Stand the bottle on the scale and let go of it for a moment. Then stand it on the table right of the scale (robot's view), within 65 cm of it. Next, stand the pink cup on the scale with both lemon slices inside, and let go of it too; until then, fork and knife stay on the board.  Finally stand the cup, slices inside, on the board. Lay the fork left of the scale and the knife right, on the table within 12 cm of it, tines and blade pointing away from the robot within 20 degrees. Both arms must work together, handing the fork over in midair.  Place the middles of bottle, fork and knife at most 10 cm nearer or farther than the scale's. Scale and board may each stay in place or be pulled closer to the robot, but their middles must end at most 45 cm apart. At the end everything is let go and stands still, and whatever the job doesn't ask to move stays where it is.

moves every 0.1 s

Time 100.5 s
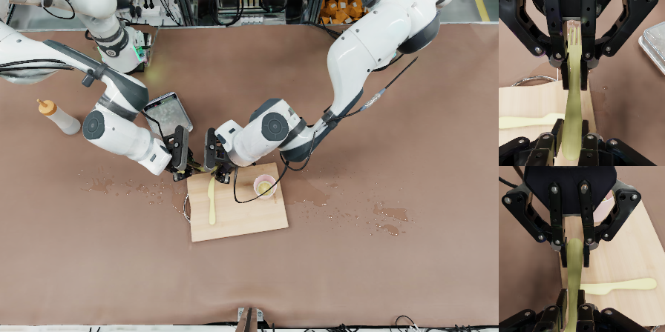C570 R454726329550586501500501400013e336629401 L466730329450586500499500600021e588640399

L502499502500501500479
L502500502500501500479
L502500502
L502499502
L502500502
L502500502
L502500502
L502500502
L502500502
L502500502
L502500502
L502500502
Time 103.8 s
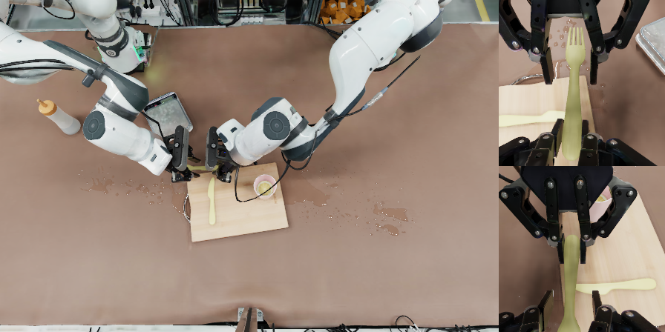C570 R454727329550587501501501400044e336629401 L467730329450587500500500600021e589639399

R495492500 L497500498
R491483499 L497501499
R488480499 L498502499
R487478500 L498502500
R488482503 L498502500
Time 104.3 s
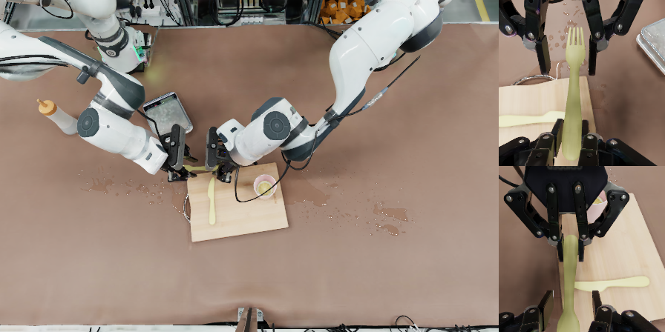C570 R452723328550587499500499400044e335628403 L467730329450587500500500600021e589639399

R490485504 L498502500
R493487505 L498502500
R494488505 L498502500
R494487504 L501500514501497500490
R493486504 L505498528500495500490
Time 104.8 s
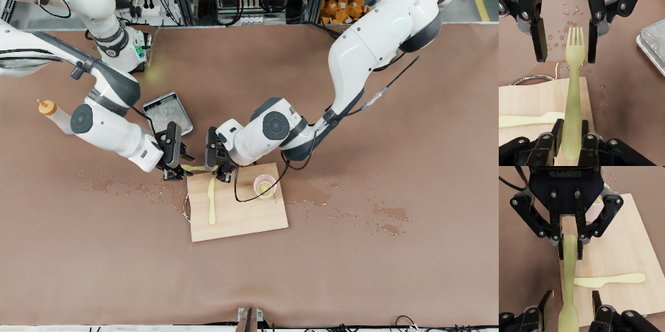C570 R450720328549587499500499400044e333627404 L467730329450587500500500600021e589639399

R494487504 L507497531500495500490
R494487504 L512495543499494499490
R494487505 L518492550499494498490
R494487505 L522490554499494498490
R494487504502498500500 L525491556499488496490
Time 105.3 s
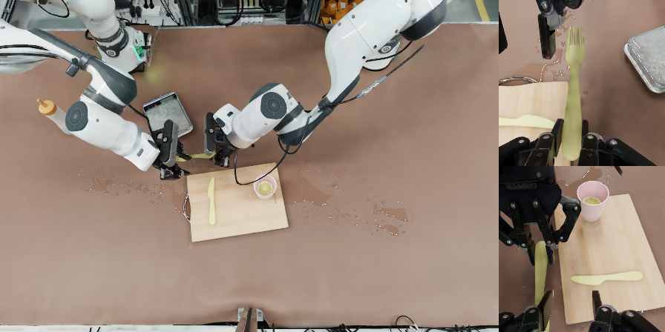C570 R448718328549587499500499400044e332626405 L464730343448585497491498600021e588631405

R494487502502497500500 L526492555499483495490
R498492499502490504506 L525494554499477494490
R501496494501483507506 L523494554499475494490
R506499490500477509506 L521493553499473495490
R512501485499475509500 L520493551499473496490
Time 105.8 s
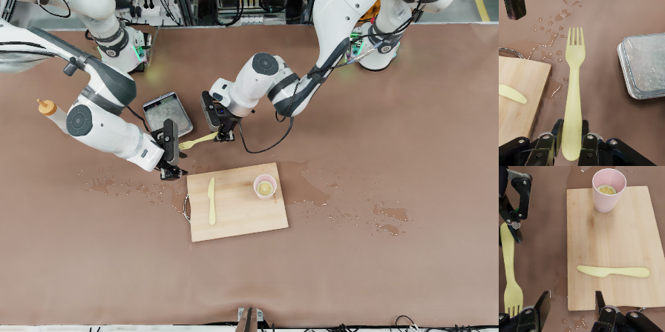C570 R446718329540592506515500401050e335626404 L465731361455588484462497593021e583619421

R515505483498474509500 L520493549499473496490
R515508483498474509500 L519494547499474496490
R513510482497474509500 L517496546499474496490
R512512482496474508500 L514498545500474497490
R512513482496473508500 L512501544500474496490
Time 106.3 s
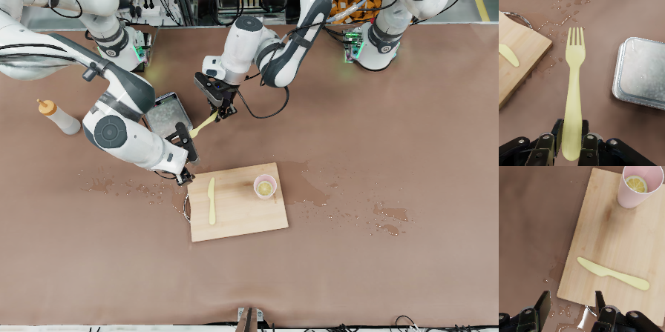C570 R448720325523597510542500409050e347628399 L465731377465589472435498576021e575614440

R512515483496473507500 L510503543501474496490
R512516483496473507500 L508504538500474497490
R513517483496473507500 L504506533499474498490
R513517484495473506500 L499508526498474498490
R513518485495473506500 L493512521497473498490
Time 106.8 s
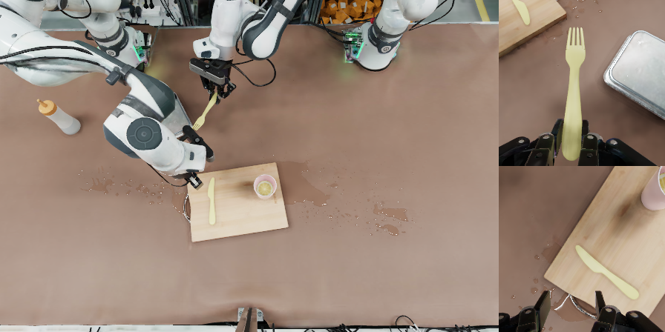C570 R450724321507600506568500427050e358631395 L464732395478591465413498549021e571613456

R513518486494473506500 L486515516496473498490
R512519486494473506500 L481517512495473499490
R512519486494473505500 L478519510495474499490
R512519487493473505500 L476520508495474499490
R512520487493473504500 L476522507496473498490
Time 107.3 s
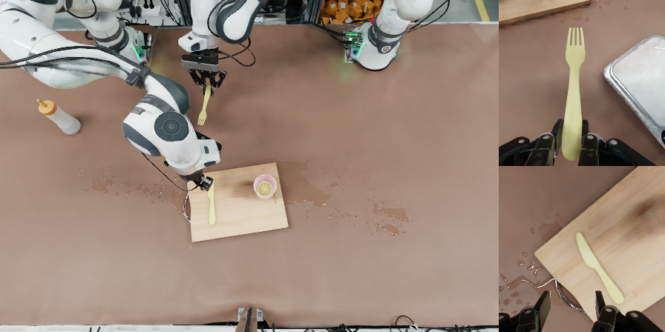C570 R453729316495600493589501454050e365633394 L456737406494590458401499513021e562623466

R514520487492472502500 L476523507497473498490
R514522488492472501500 L477529505497478499490
R513524491491472501500 L478534503497483499490
R512525493491472501500 L485540499497489499490
R512524495491472500500 L491543496498494499490
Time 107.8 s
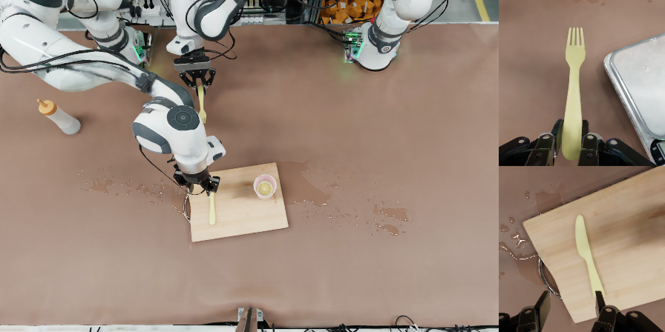C570 R456733311495597477599501484050e366634394 L448747412504589455401499489021e553638469

R511524496492474500500 L497534493499497499490
R510524496493476499500 L500524491
R508527497496483499500 L501512490
R507529498499489499500 L501504490
R507529498501493499500 L502501490
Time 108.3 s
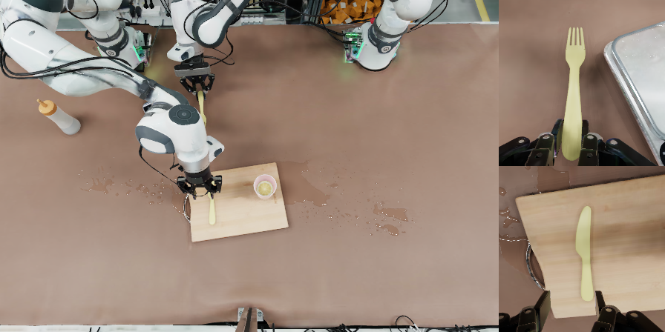C570 R457740308499595467600502503050e365635393 L447754412505589454401500488021e550645470

R509528498502495498500 L503501491
R511525498502496498500 L505503492
R512522497502496498500 L505503492
R512520496502497498500 L505503493
R511517495502497498500 L504502495
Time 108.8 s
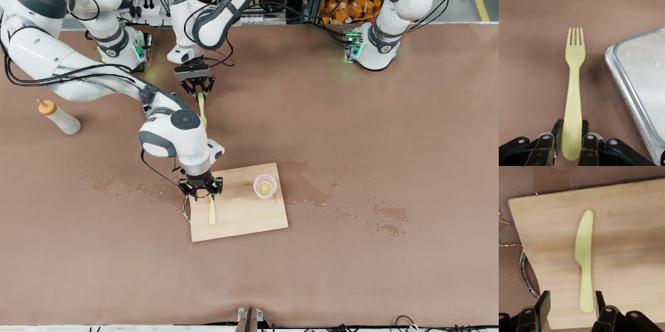C570 R458745308500595468600502505050e366638392 L447755410506589455401500487021e549645469

R511518495502497498500 L503501498
R510519495502497498500
R510518496502497499500 L501499502
R510516496502497499500 L500499502
R510513496501497498500
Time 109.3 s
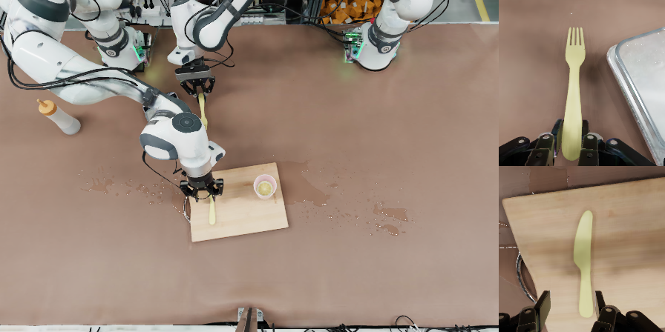C570 R458747308500595468600502505050e367639391 L447755410506589455401500487021e549645468

R510511496501497498500
R509510497501497498500 L501498500
R508511497502498498500 L501498500
R508510498502498499500 L502498500
R506508498 L502499499
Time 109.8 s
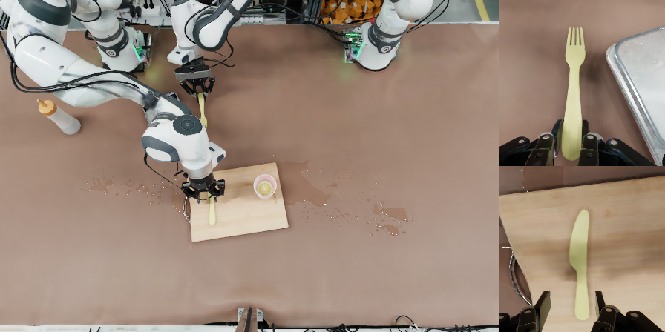C570 R459749308501595469600501506050e367641390 L447755410506589455401500487021e549645468

R504505499 L502499499
R502501499 L502499498
R500498500 L502498498
R499496500 L502498498
R498496501 L502498499
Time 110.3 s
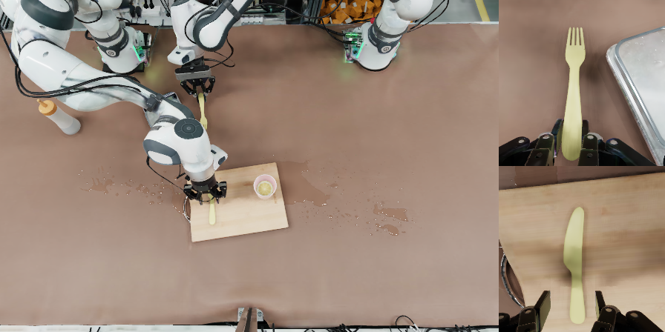C570 R461751307502595470600500507050e368643389 L447755410506589455401500487021e549645468

R498497502 L501498499
R498497502
R498497502
R498497502
R498497502
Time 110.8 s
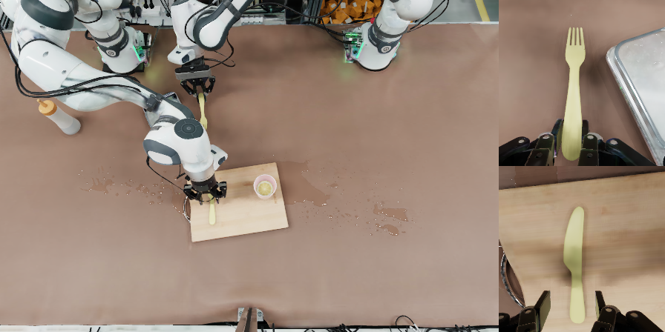C570 R461751307502595470600500507050e368643389 L448755410506589455401500487021e550644468

R498497502
R498498503
R498499503
R498500504
R498501504
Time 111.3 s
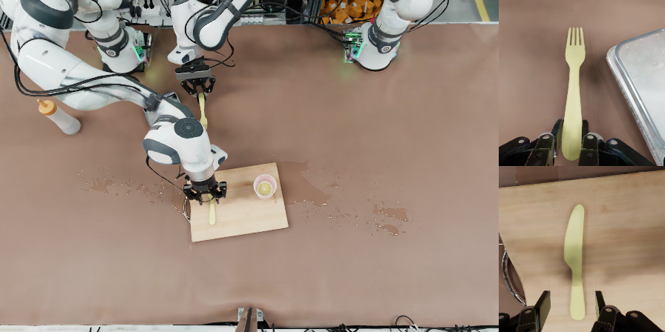C570 R461750306502595469600500507050e368643389 L448755410506589455401500487021e550644468

R498501504
R498501503
R498500502
R498500501
hold
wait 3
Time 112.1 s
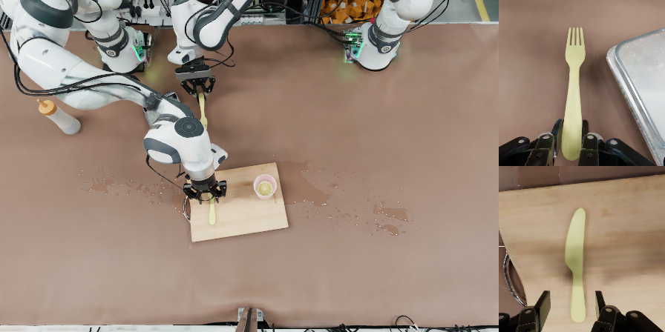C570 R460750307502595469600501507050e368642390 L448755410506589455401500487021e550644468

R501506500500501499488 L500503500
R503511498500501500488 L500506500
R503514498500501499489 L500508501
R505515497 L500510501
R508516498 L499512501
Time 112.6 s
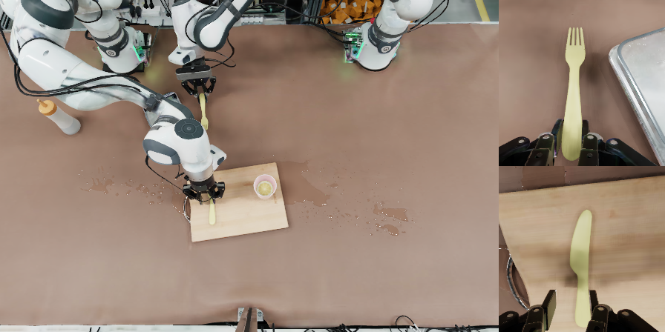C570 R459752307500595470600502507038e368643390 L448755410507589455401501487021e550644468

R510516498 L497513500
R511515498 L496514500
R512515497499501497500 L495515499
R512514496499501497500 L495514499
R512514495499501497500 L495512499
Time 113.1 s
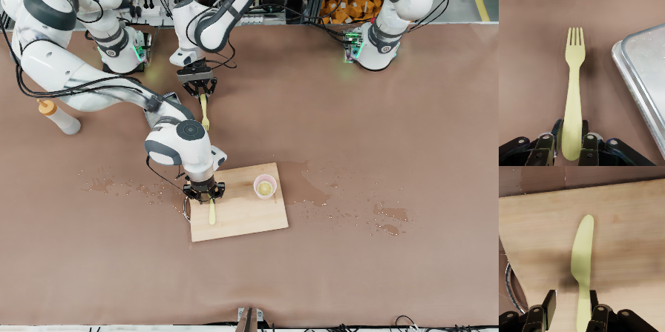C570 R458754308499596470600503507038e369643389 L449758410507589455401501488021e549645468

R512513495499501497500 L494510499
R512512494499500497500 L494508499
R512511494499500497500 L494507499500499501523
R512510493498500496500 L494507499500499501523
R512509493498500496500 L494507499500499501523
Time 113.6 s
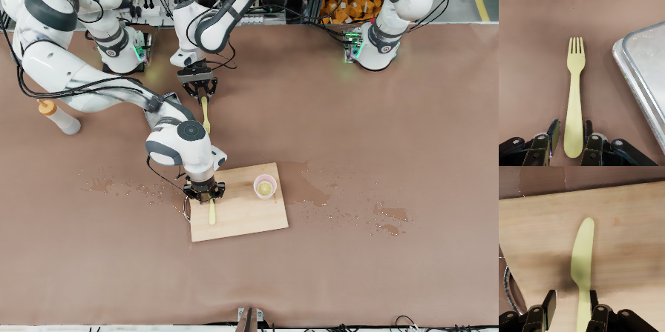C570 R458755308499596471600503506038e369644389 L449759410507589455401502488036e549646468

R512509493498500497500 L494506499500499502515
R512509494499500497500 L494504499
R511508493 L496502499
R508506492 L498500499
R505503492
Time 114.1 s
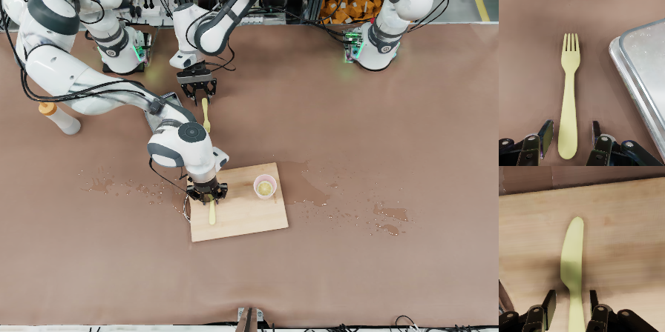C570 R461757308502595470600500506038e370646389 L448760410506589455401500488044e548647468

R502501494
R500501498
L501499502
L502499502
L502491501
L502482501
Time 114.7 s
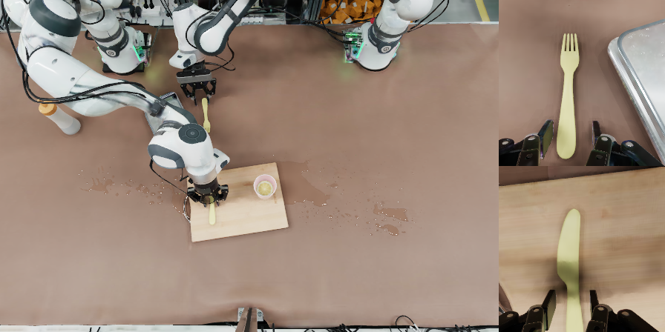C570 R462757306502595469600500506038e370647388 L447760410505589455401500487044e548647468

L504468501
L509454500
L511456500
L522454500
L532455501499501497500
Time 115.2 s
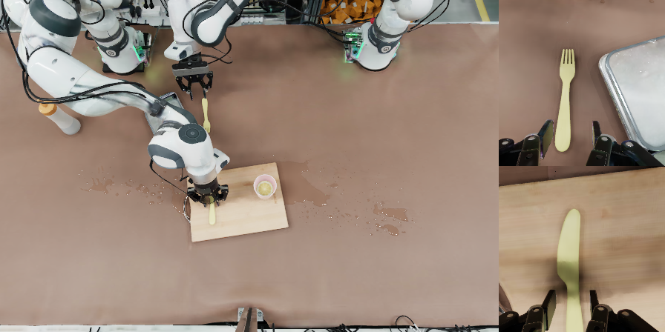C570 R462757306502595469600500506038e370647388 L446748409504589455401497485044e551641468

L533467502499502496500
L542469503500502496500
L548470504500502496500
R499501501500500500462 L553469503500502496500
R499501501500500500462 L556467503500503497500
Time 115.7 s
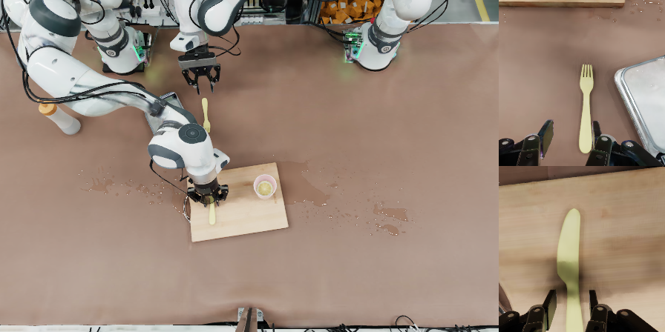C570 R462757306502595469600500507029e370647388 L455738409506589454401499485044e557630469

R499501501500500500463 L557467504501503498500
R498503502501501500479 L557467505
R498503502501501501485 L550474506
R498503502501501501485 L542480506
R497493503501500501485 L530488506
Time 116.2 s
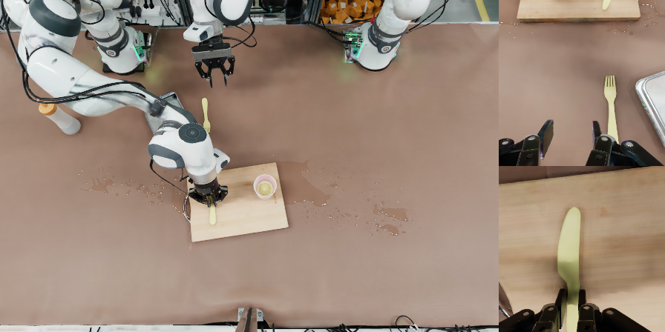C570 R462757306502595469600500506015e370647388 L468728409507589455401500486044e567617470

R497484503 L521493504
R491477507501505501490 L515497503
R486469511501510500490 L512498502
R480466517500517500490 L511497501
R474465522500522500490 L510496501
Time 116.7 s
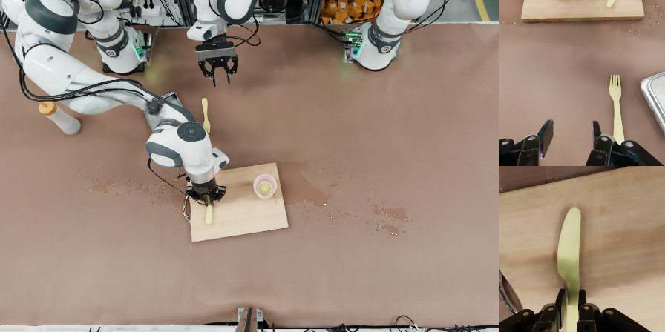C570 R459755307500595469600499495015e369644389 L470728410507589455401501487044e570615470

R470467526500525501490 L509496502
R468469529501526502490 L508496502
R467470529501526502490 L505496502
R467471529501526502490 L502498500
R467471528500526501490
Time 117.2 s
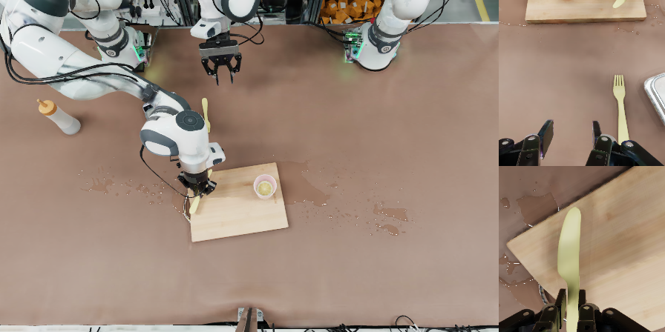C570 R450750314490595472593499464015e367635393 L473727410506589455401501488044e572612470

R469473526500525501490 L498501499
R474475522500520501490 L498502499
R477476519500517502490 L498502499
R480477517500514501490 L498502499
R482478516500513501490 L498502499
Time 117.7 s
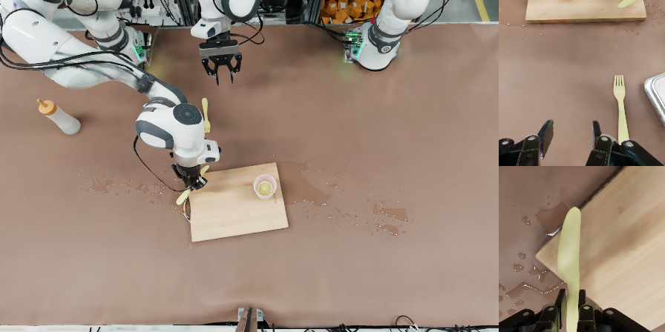C570 R443747319483595475583500445015e366630396 L473727410506589455401500488044e572612470

R484479514500512501490 L498502499
R485479513500511501490 L498502499
R488480511500508501490 L498502499
R488480511500508501490 L498502499
R488480512500510501490 L498502499
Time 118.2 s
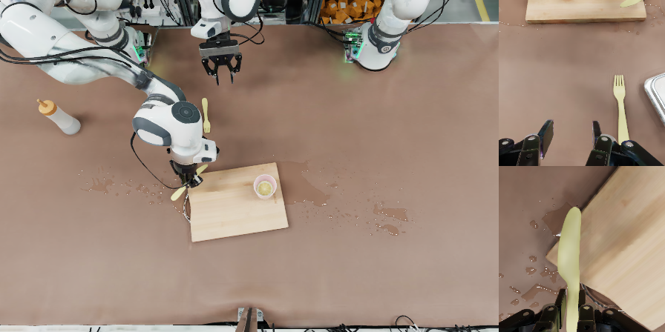C570 R440746322480595477576500435015e365627398 L473727410506589455401500488044e572612470

R488481511500510501490 L498502499
R490481510500507501490 L498501499
R492481508500504501490 L498500499
R494482507 L498500499
R494482506 L498499499
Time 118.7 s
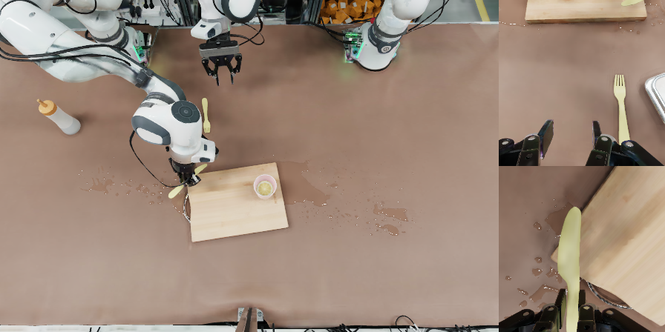C570 R438746323479595478572500431015e365626398 L473727410506589455401501488044e572613470

R494483506 L498499499
R494483506 L498499499
R495483505 L498499499
R496484502
R497488499
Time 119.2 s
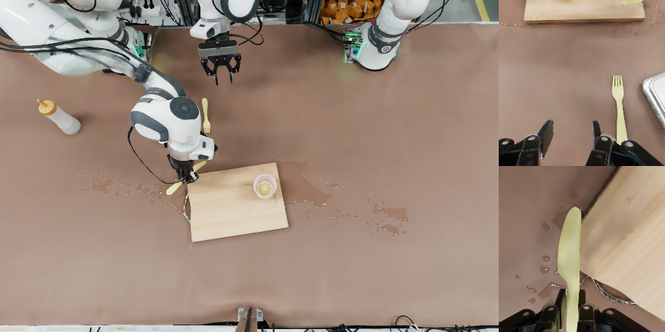C570 R437742325478595479571501429015e366623401 L472727410506589455401500488044e572613470

R499493498
R500499498
R502503498
R503505499
R504504498
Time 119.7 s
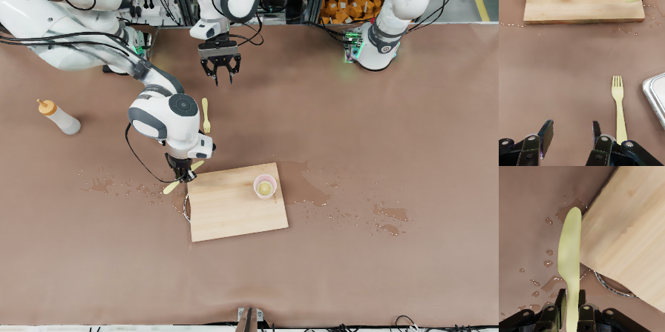C570 R436740325477595478570501429015e366621402 L472727410506589455401500488044e571613470

R505503499
R506503499
R505503499
R504503499
R504503499
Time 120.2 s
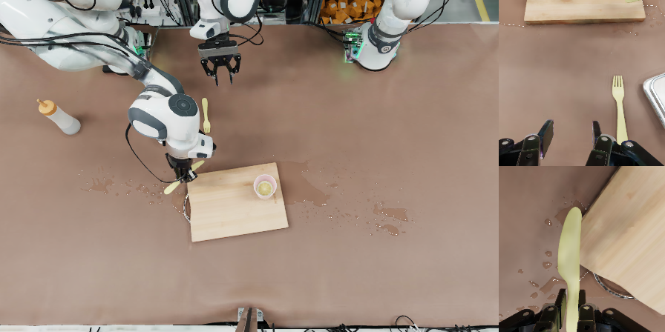C570 R436741325477595478571501430015e366621402 L472727410506589455401500488044e571613470

R503502499
R502501498
R502500497
R502499497
R501498497
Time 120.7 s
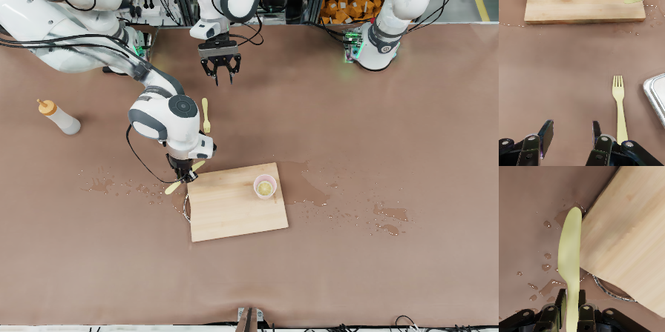C570 R437741325478595478571501430015e366622402 L472727410506589455401501488044e571613470

R501499498
hold
hold
hold
hold
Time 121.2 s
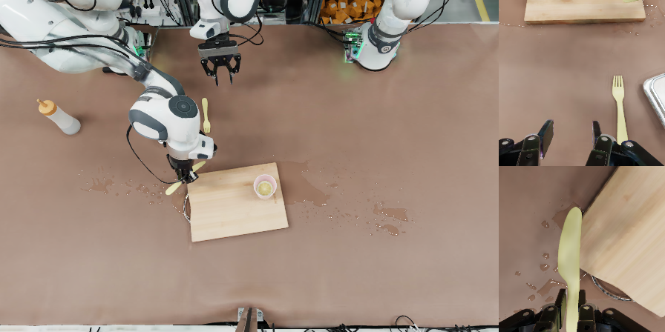C570 R437741324478595478571500430015e366622402 L472727410506589455401501488044e571613470

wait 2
R491499506500509500490
R483499511500517500490
R474499518500524500490
R467498522499528501490
R462497526499530501490
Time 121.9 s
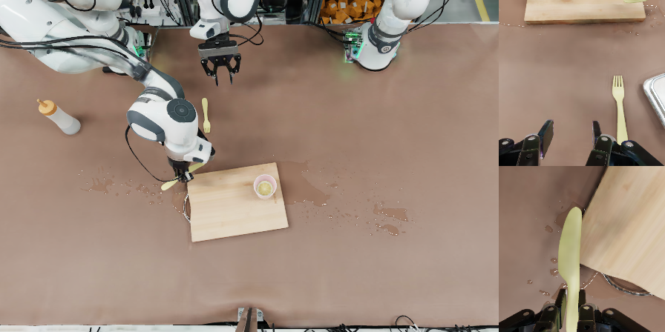C570 R434742327476596484558501419015e365622402 L472727410506589455401501488044e571613470

R457496529498530502490
R455494531498531503490
R453492532498531503490
R453491533497531503490
R453491533497530504490
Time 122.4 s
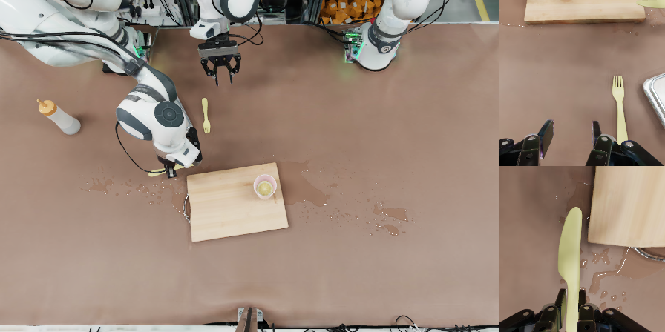C570 R424743335473596495526502404015e363618405 L472727410506589455401501488044e571613470

R453492533497530504490
R453493533497531504490
R453493532497531503490
R454494532497531503490
R454494531497531503490
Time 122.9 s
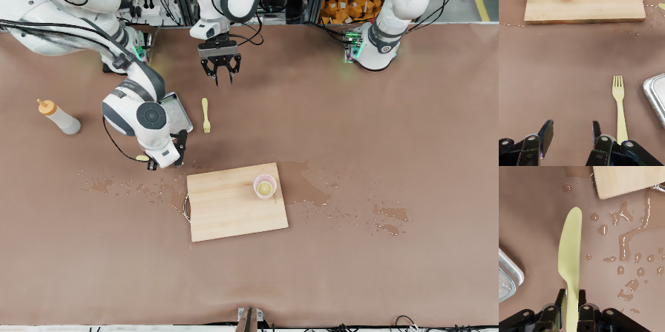C570 R411743345471596507488504401015e360612411 L472727410506589455401501488044e571613470

R455494531497531503490
R456495530496531503490
R457495530496531503490
R457496531496531503490
R457496532496531503490
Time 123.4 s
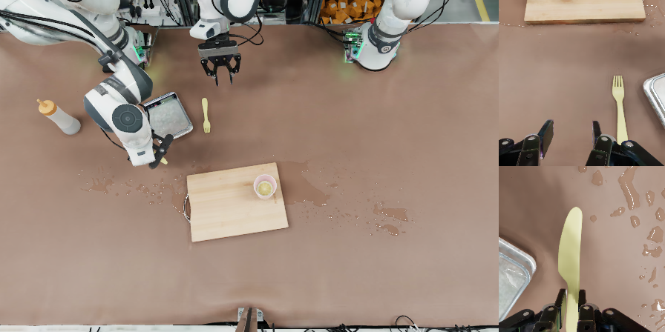C570 R399743354475595519454505411015e357607418 L472727410506589455401501488044e571613470

R457497532496531504490
R457498533495531504490
R458499533495531504490
R459500534496532504490
R460501536496532505490
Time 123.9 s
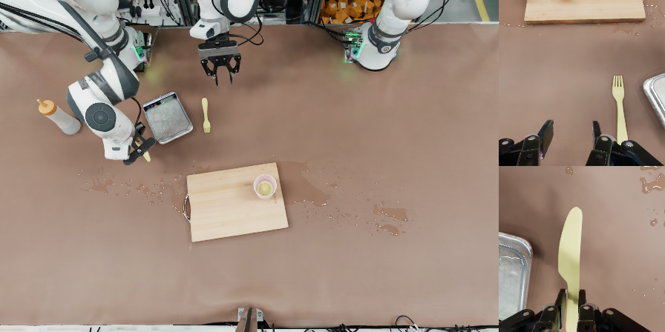C570 R389744363483595527426506433015e357602425 L472727410506589455401501488044e571613470

R462503537496532505490
R466507538496532505490
R470509539496532505490
R473513539496531506490
R475515539496530506490
